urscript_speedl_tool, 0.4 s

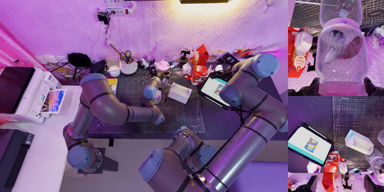R 389 654 467, 2 87 48, -100 1 3, 87. L 117 876 711, 34 33 88, -93 0 36, 82. Camera 1090, -2 88 48, 100 2 0

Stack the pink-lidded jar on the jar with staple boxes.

speedl(in_tool([0.000, 0.000, 0.000, 0.00, 0.00, 0.00]), a=5) # right
rq_move(2) # right
speedl(in_tool([0.000, 0.002, 0.000, 0.00, 0.00, 0.00]), a=5) # left
rq_move(0) # left
